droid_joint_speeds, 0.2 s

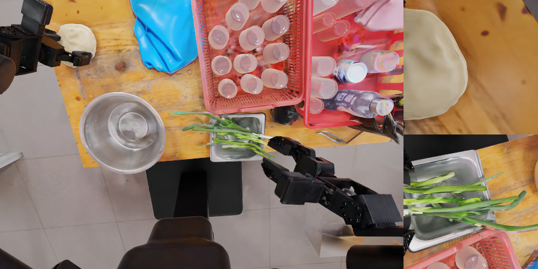R joints -70 -111 53 -156 -66 57 49, 215 -263 225, 3 38 -93, 95 -31 -9, 35. L joints 82 146 55 -65 90 50 -16, 551 293 16, 14 -11 -98, -60 -80 0, 78. Camera 451 -108 738, -31 4 -95, -9 -100 -1

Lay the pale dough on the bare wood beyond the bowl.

[0.00, 0.00, 0.00, 0.00, 0.00, 0.00, 0.00, 0.57, -0.11, -0.04, 0.01, -0.09, 0.02, 0.09, 0.00, 0.00]
